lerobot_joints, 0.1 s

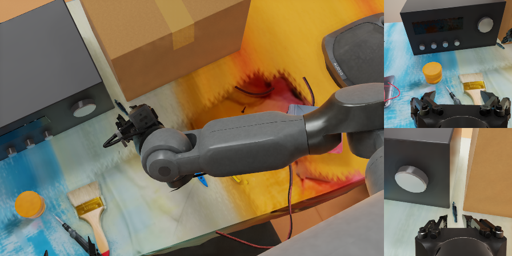R joints -24 63 -51 91 85 -14 58, 516 -3 44, 63 11 -77, 18 -98 0, 31. L joints 112 -74 -32 -123 -7 19 0, 283 225 99, 79 -10 -61, -14 -99 -2, 89. Camera 125 16 1120, 26 -13 -96, -45 -90 0
{"right_j1.pos": -23.5, "right_j2.pos": 63.0, "right_j3.pos": -50.8, "right_j4.pos": 91.2, "right_j5.pos": 84.6, "right_j6.pos": -13.7, "right_j7.pos": 58.3, "right_grip.pos": 35, "left_j1.pos": 112.2, "left_j2.pos": -74.4, "left_j3.pos": -32.0, "left_j4.pos": -123.0, "left_j5.pos": -7.3, "left_j6.pos": 19.1, "left_j7.pos": -0.1, "left_grip.pos": 100}

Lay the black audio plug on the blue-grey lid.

{"right_j1.pos": -23.3, "right_j2.pos": 63.9, "right_j3.pos": -50.9, "right_j4.pos": 88.8, "right_j5.pos": 84.4, "right_j6.pos": -13.5, "right_j7.pos": 56.6, "right_grip.pos": 30, "left_j1.pos": 112.2, "left_j2.pos": -74.4, "left_j3.pos": -32.0, "left_j4.pos": -123.0, "left_j5.pos": -7.3, "left_j6.pos": 19.1, "left_j7.pos": -0.1, "left_grip.pos": 100}
